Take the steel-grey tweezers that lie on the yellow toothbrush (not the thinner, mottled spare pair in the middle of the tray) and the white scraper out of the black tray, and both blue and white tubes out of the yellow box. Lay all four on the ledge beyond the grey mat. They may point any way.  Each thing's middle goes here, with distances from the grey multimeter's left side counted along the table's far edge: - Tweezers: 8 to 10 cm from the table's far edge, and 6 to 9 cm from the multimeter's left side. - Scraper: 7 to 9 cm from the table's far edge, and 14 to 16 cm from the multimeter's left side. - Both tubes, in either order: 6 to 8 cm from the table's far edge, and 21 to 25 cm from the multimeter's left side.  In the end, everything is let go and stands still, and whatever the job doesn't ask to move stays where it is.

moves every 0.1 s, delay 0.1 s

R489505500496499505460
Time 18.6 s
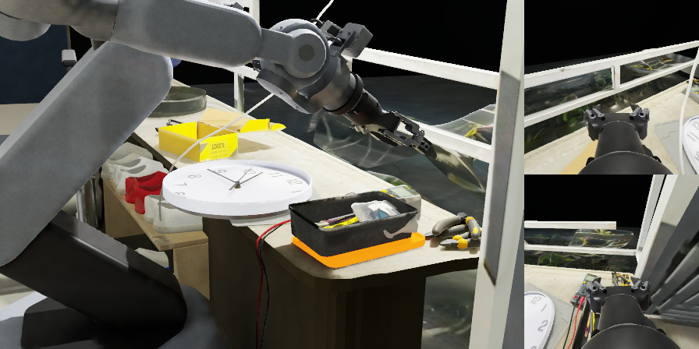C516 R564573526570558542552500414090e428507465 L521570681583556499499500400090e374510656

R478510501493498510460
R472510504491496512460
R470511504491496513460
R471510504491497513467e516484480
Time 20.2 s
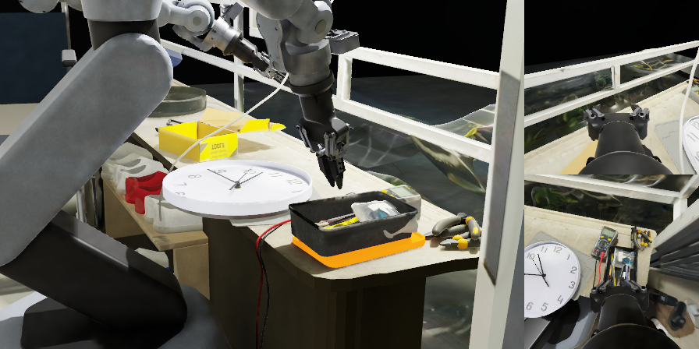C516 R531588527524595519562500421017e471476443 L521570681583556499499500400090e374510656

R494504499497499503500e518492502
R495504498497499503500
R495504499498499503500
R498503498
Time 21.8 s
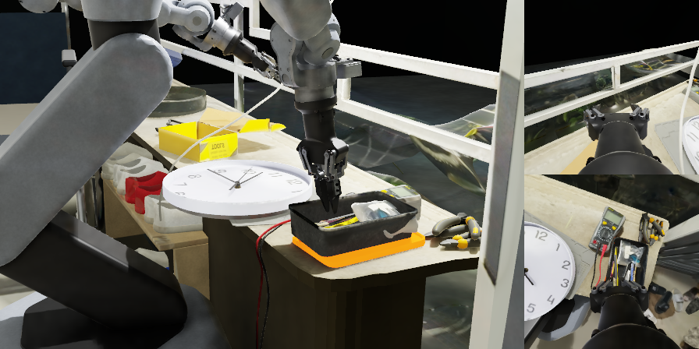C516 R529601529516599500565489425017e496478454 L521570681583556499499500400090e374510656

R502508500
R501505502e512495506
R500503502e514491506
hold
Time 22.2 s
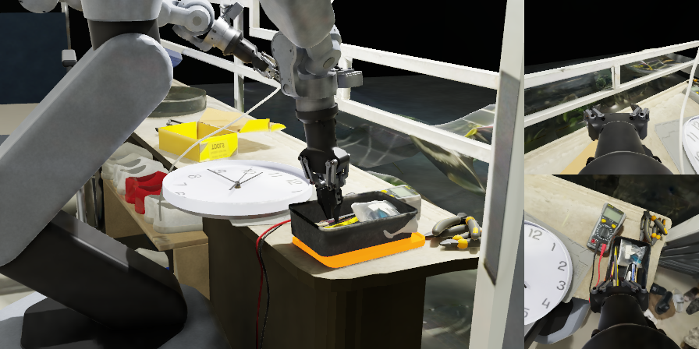C516 R530604529516599500565489425017e498478456 L521570681583556499499500400090e374510656

R500501502500499500493
R499501502500500500493
R500501502500500500490
R500500501500500500492
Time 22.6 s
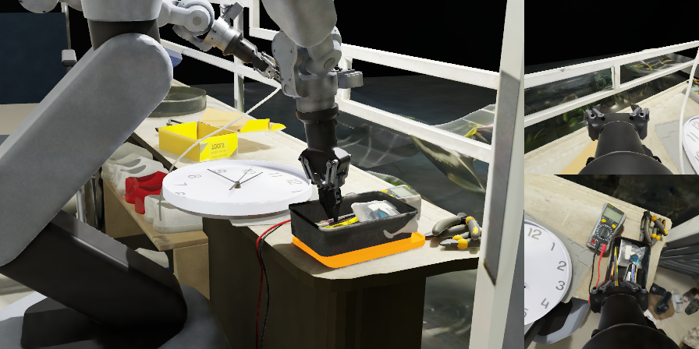C516 R530604529517599499566489425009e500477456 L521570681583556499499500400090e374510656

R500500501500500500494
R500500501500500500495
R500500500500500500495
R498491501
R497481501
R498473504504499499494e499477490
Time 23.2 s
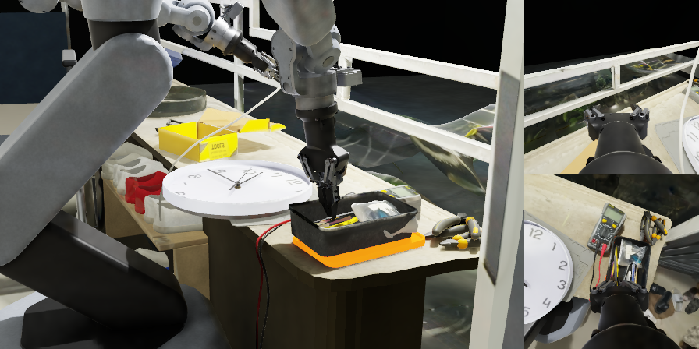C516 R529602529516599499565489425007e500476456 L521570681583556499499500400090e374510656

R499471506507499498494e495471487
R498482502504499499494
R498494501
hold
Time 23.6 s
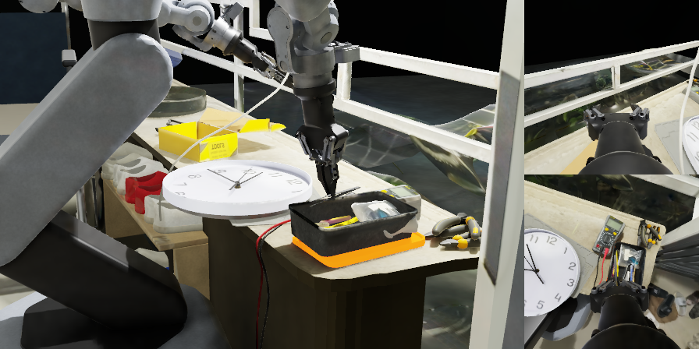C516 R529594531518598505566492425007e499469452 L521570681583556499499500400090e374510656

hold
hold
R505500512
R510500525500501501494
R516499535
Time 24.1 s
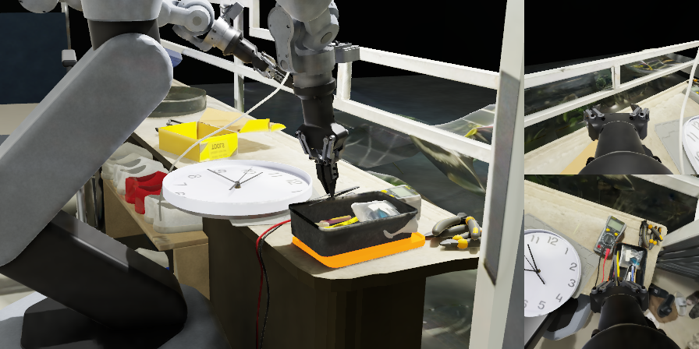C516 R529594534517598505566493425007e501470454 L521570681583556499499500400090e374510656

R518499534501502500494
R516500532e529504526
R516500531500501501494e531500529
R518500530499501501494
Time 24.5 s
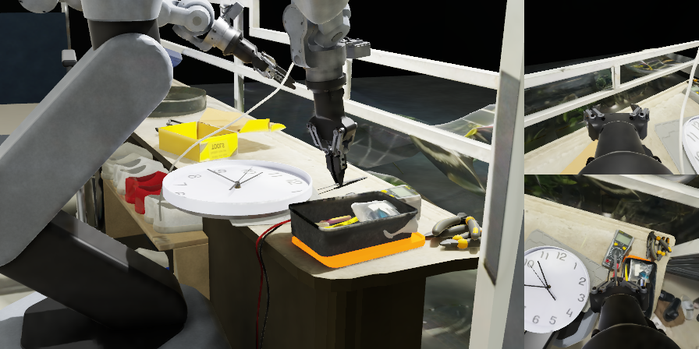C516 R535594548515599506564495424007e510475464 L521570681583556499499500400090e374510656

R517501530
R516501531500501501494
R516500533e526497533
R518499532500502501494e527492535
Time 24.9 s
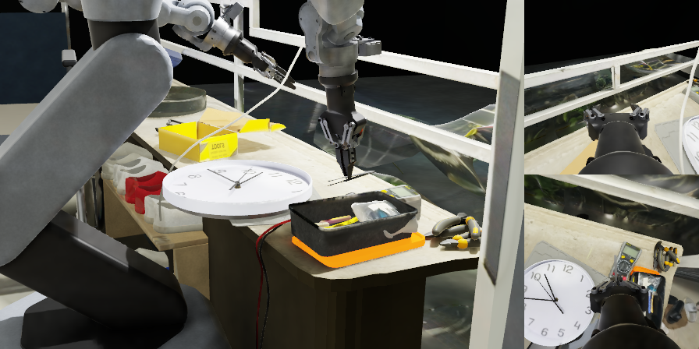C516 R540594561513599506564496423007e519478475 L521570681583556499499500400090e374510656

R518500530
R517503530500502500494
R515503531500502501494e518496535
R515510529e518495538
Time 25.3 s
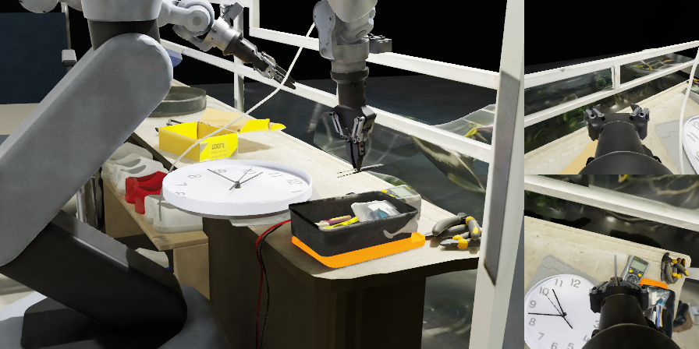C516 R545595574511599506562498422007e527478489 L521570681583556499499500400090e374510656

R518516526500501500494
R512520521499502502494
R507512511
R504513507e507494519
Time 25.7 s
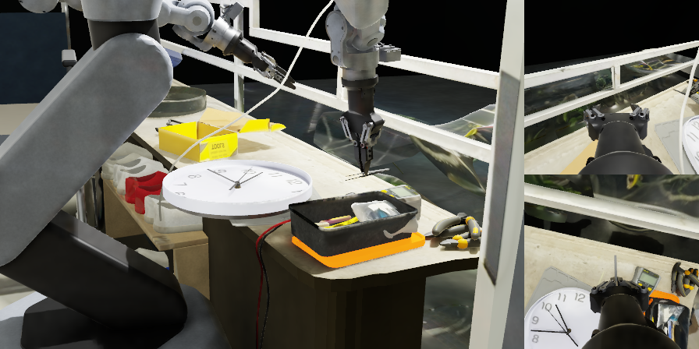C516 R551600585510599505561498421007e532478502 L521570681583556499499500400090e374510656

R503517505500501501494e507493520
R504516504
R505513503
R502512503500501500494
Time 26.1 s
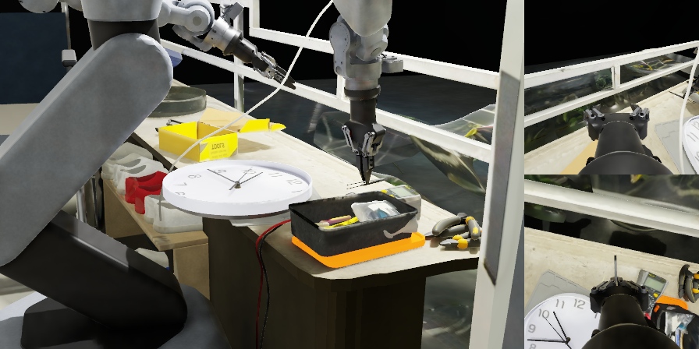C516 R552606587509599505560499420007e534477509 L521570681583556499499500400090e374510656

R501509502e504495512
R501508501e505491513
R503506500
R502508500
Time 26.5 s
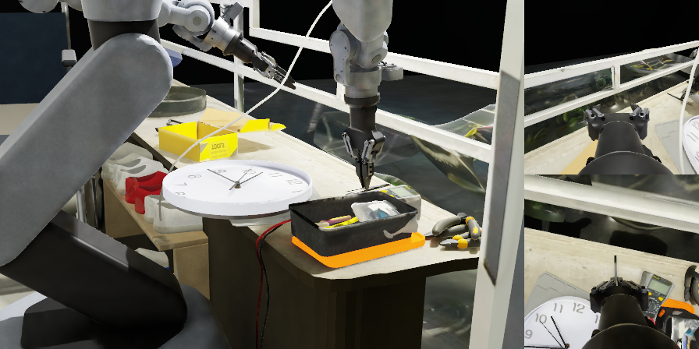C516 R552609588509599506560499420007e535477513 L521570681583556499499500400090e374510656

R500508501
R499507501e502496509
R500504500500501500514e503494508
R502500500500500500512
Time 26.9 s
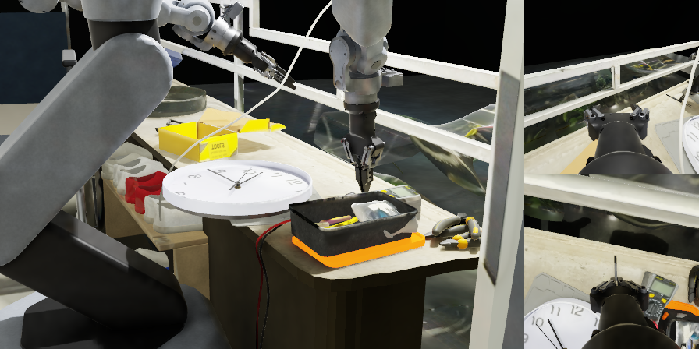C516 R552612588509599506560499420008e535477515 L521570681583556499499500400090e374510656

R501500500500500500509
hold
hold
hold
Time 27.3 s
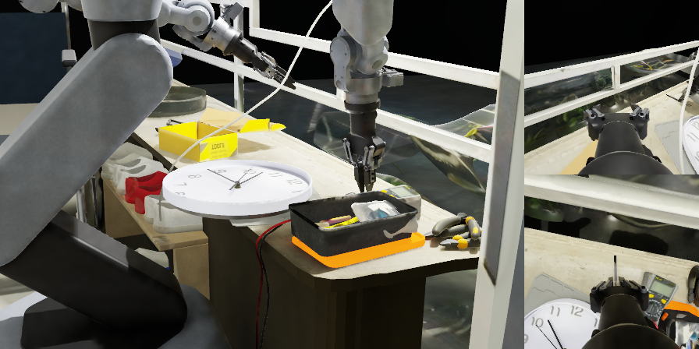C516 R552612588509599506560499420018e536476515 L521570681583556499499500400090e374510656

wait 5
R500486498500501500512
R499471497500501500512
R497458491501501500509
R491454484501501500500
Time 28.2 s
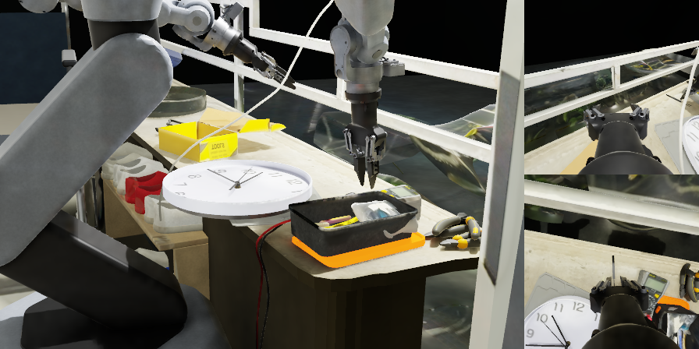C516 R552604586509599505558499419028e536472512 L521570681583556499499500400090e374510656

R487469475
R484484473502501500500
R484493468
R484496467e493487473
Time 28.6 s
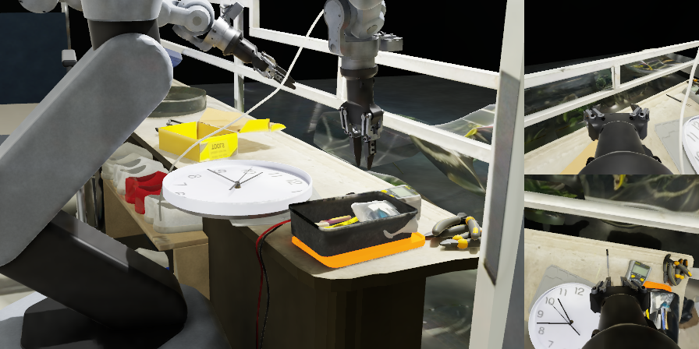C516 R548594576510599506556499417030e535463498 L521570681583556499499500400090e374510656

R485498468500500500500e492489474
R484500467500501500500
R483501467
R483501467
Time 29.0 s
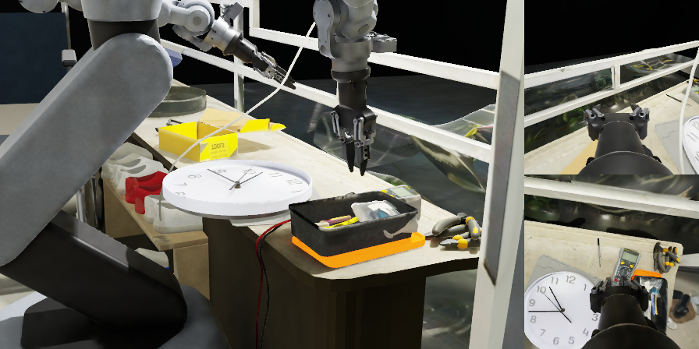C516 R543593562510599505555499417030e531460487 L521570681583556499499500400090e374510656

R484500468501501500500
R484500468
R483500468
R484500468500501500500
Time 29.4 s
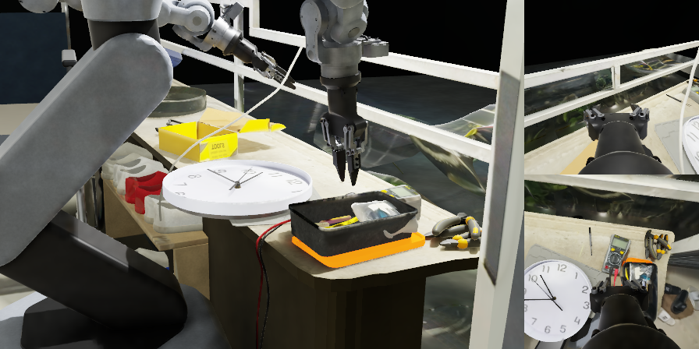C516 R537593548511599506555499416030e525457475 L521570681583556499499500400090e374510656

R485500468
R484500468501501500500
R485500468
R484500468501502500500
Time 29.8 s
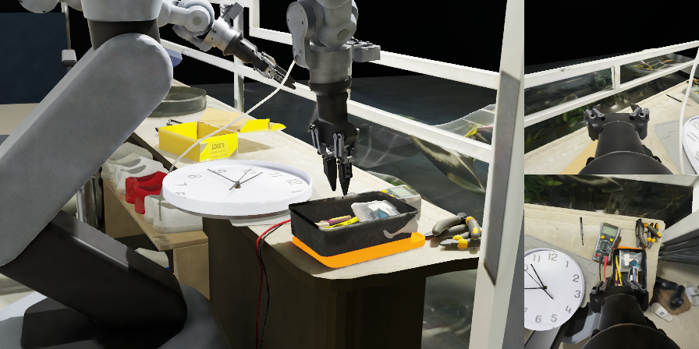C516 R532594534512599506553499415030e517455464 L521570681583556499499500400090e374510656

R485500471
R487500475
R490500481
R494499490
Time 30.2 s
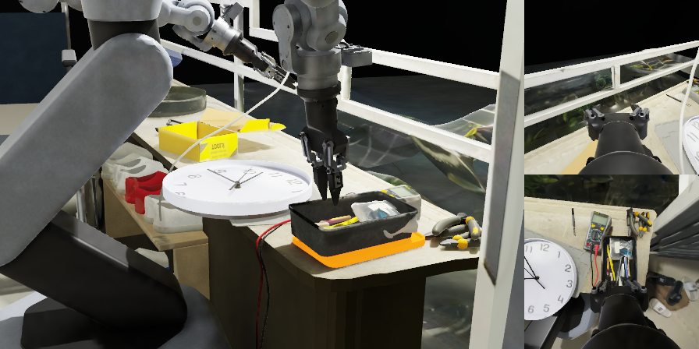C516 R528594523512599506552499415030e508452456 L521570681583556499499500400090e374510656

R494499492
R495499492500501500500
R493500489
R495500492
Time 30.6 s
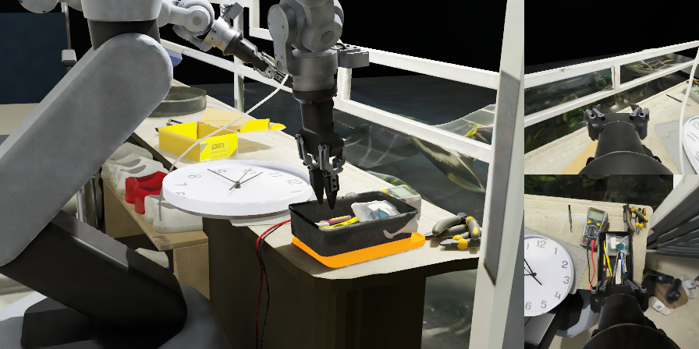C516 R526594519512599506551499414030e505451453 L521570681583556499499500400090e374510656

R496500494
R496500495
R495500494
R495500494
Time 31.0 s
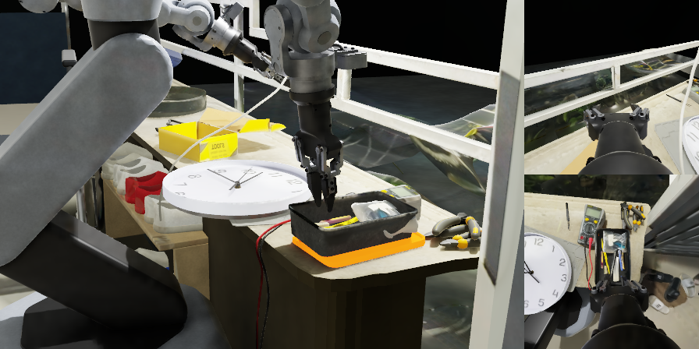C516 R525594516513599506551499414030e502451451 L521570681583556499499500400090e374510656

R497499497
R498499499
hold
hold
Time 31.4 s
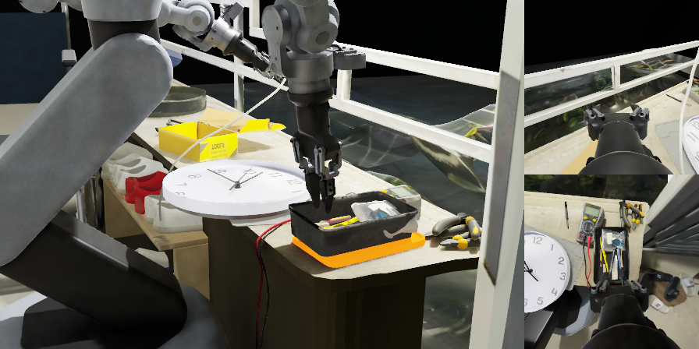C516 R524594514512599506551499414030e501451451 L521570681583556499499500400090e374510656

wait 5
R500511500499499502500
R499522500498498504500
R501526499
R503525499
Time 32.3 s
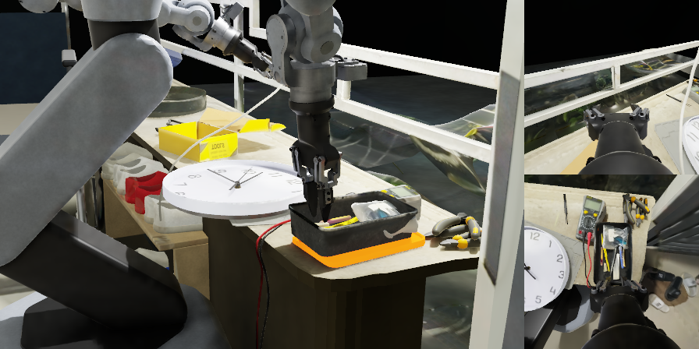C516 R523599515509599505553500415030e505453454 L521570681583556499499500400090e374510656

R502518499
R502512500
R502507501
R502505501e499505500
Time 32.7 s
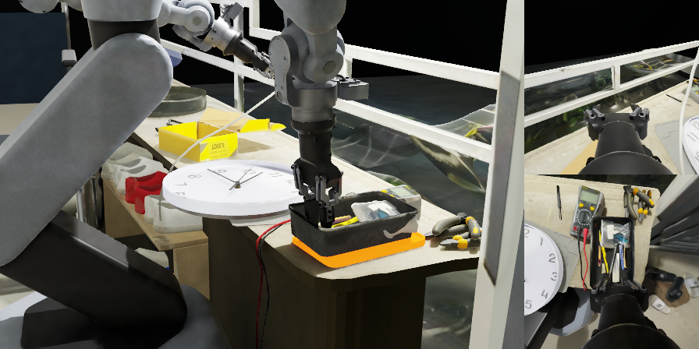C516 R524605514508600504553499415030e510456457 L521570681583556499499500400090e374510656

R502503500e498504499
R501502499
R501501499500501499492
R501501499500501499492
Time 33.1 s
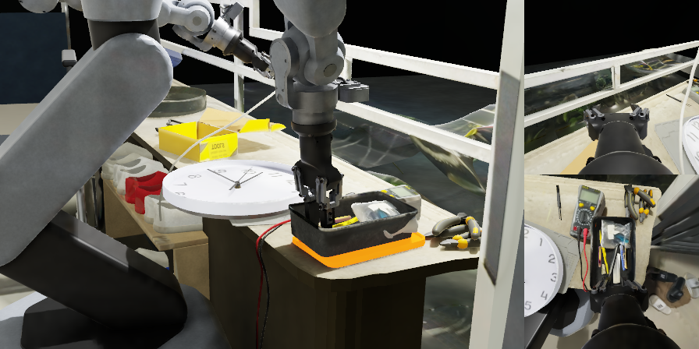C516 R524606515509600505553499415029e509457457 L521570681583556499499500400090e374510656

R500501499500500500484
R500501499500500500485
R500501500500500500487
R500501500500500500492
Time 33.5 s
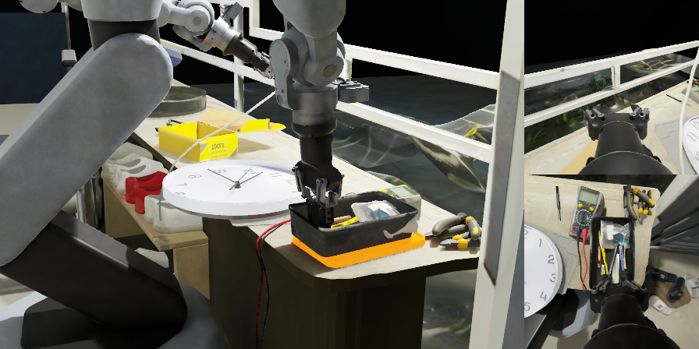C516 R524606515509599505552499415020e509457457 L521570681583556499499500400090e374510656

R500501500500500500492
R500490500500500500492
R500479501
R502470505
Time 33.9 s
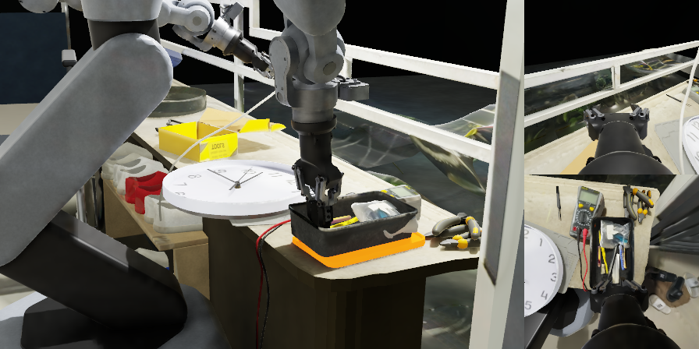C516 R524604514509600504552499415020e508456456 L521570681583556499499500400090e374510656

R503467509
R503479508
R503492505
R501498501
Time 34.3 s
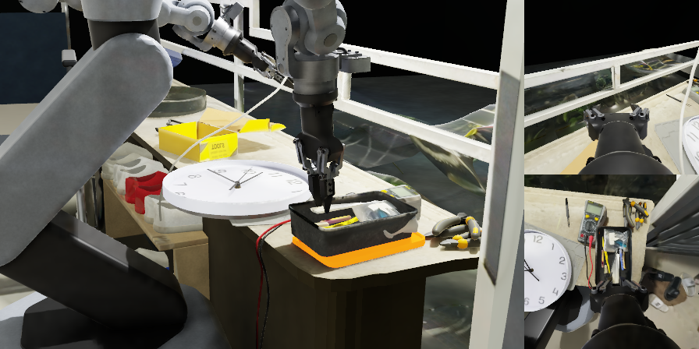C516 R525595516509599505552499415020e504452453 L521570681583556499499500400090e374510656

R501498501
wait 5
R503500515
R506500529
R505500524
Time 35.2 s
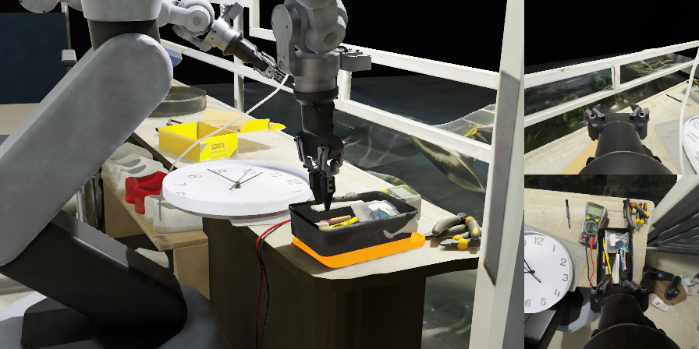C516 R525594520509600504552499414020e506453454 L521570681583556499499500400090e374510656

R504500522
R505501528500501500490
R509500538
R506501522
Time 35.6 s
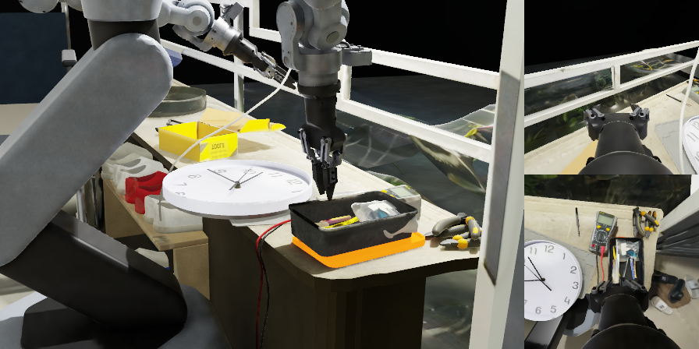C516 R527594531509599505552499414020e514455462 L521570681583556499499500400090e374510656

R505501522
R506502528
R508500538500501500490
R506501523
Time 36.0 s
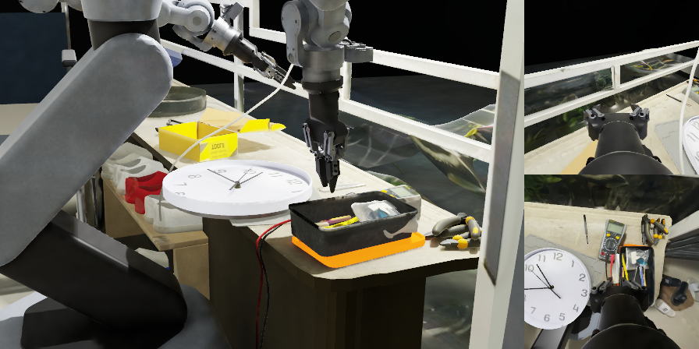C516 R529594542509600505551499414020e521458469 L521570681583556499499500400090e374510656

R506501523e508511513
R507502528e510514518
R507500538
R505500523
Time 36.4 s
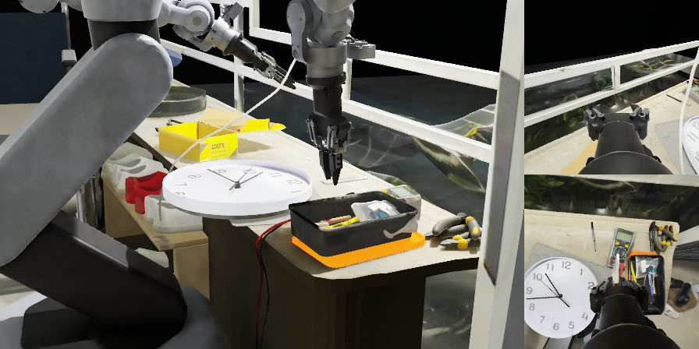C516 R532594554509600504550499414020e526463477 L521570681583556499499500400090e374510656

R506501522
R507502529
R509500538501501499490
R506501522e504511515
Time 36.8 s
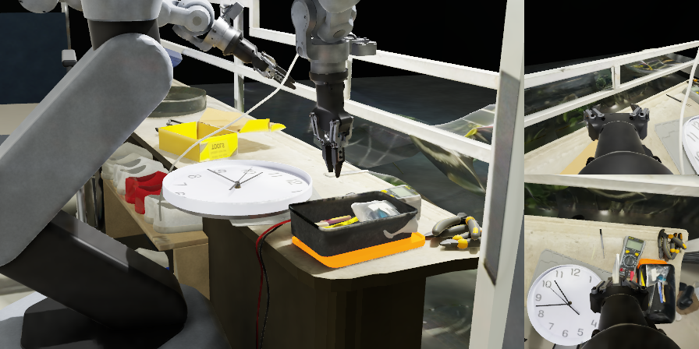C516 R534594565509600504550499414020e530466486 L521570681583556499499500400090e374510656

R505502522e503512515
R506502529
R508500538
R506500522
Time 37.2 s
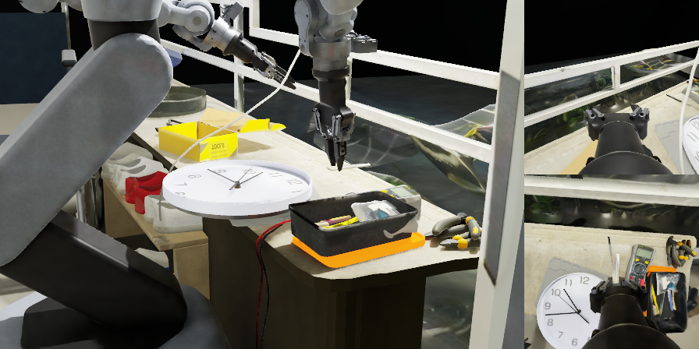C516 R536594576509599505550500413020e533469495 L521570681583556499499500400090e374510656

R505502522
R506503529499501500490
R507501538
R506501522e501510516
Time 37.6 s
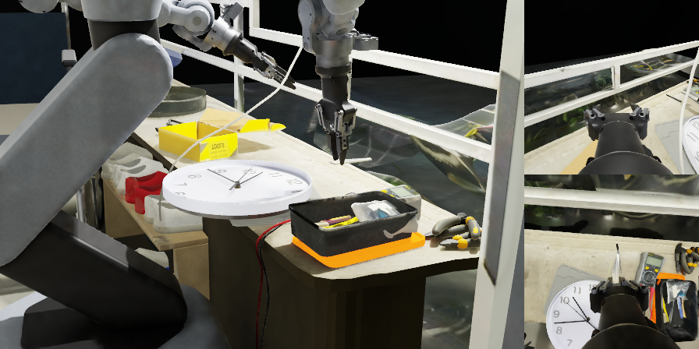C516 R538594588509599504549499413020e535472505 L521570681583556499499500400090e374510656

R506508520e498514516
R506516526500501500490
R506516532
R504510518
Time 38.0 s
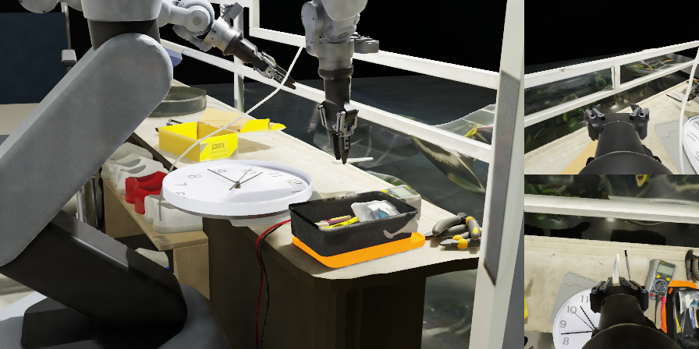C516 R540597598510599504549499413020e535477514 L521570681583556499499500400090e374510656

R503514510
R502519508500501500490
R500520507
R501517505
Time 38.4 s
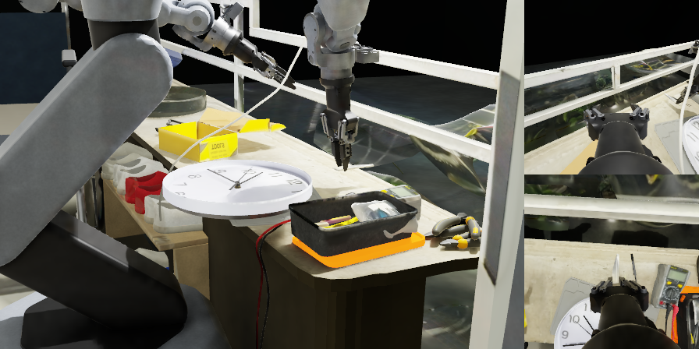C516 R541603603509599504548499412020e534481520 L521570681583556499499500400090e374510656

R501514504
R500510503e495510503
R500509502e496510501
R500508502
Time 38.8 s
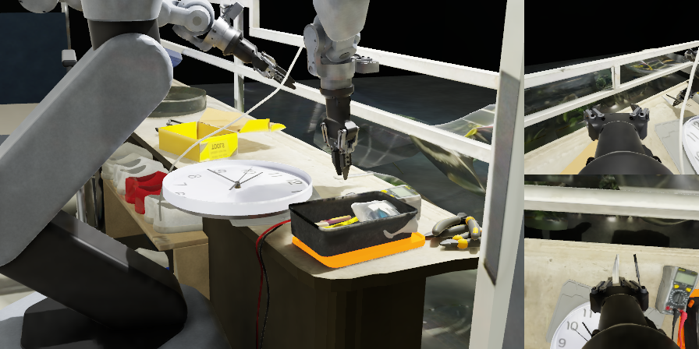C516 R542608604510599504548499412020e532484523 L521570681583556499499500400090e374510656

R500508502
R499508502
R499509501
R499506501500500500514
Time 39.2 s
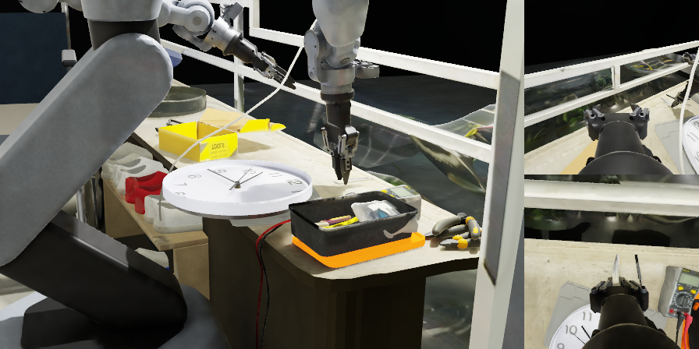C516 R542610605510599504548499412020e532486524 L521570681583556499499500400090e374510656

R499503500500500500512
R499501501500500500509
hold
hold
